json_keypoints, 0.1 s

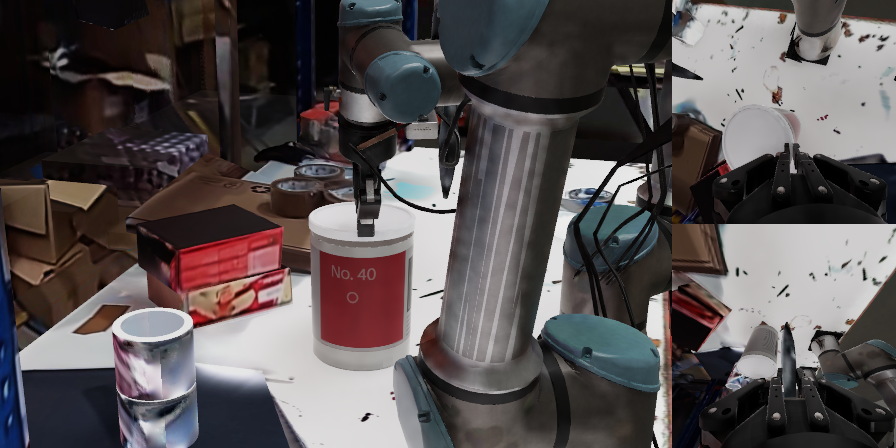R 256 -403 330, -8 64 -76, -99 -13 0, 25. L 320 -123 222, 7 -23 -97, -31 92 -24, 9. Camera 6 1125 670, 26 -91 -33, -96 -27 0
{"right": {"points": [266.2, -480.5, 421.0, 278.5, -400.4, 329.7, 234.0, -406.3, 329.6]}, "left": {"points": [311.4, -95.0, 338.6, 315.6, -109.9, 218.8, 324.6, -136.3, 225.8]}}

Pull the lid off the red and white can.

{"right": {"points": [266.4, -480.7, 421.0, 266.3, -402.2, 329.7, 246.4, -404.8, 329.7]}, "left": {"points": [311.3, -94.7, 373.6, 317.0, -113.9, 254.8, 323.2, -132.2, 259.8]}}
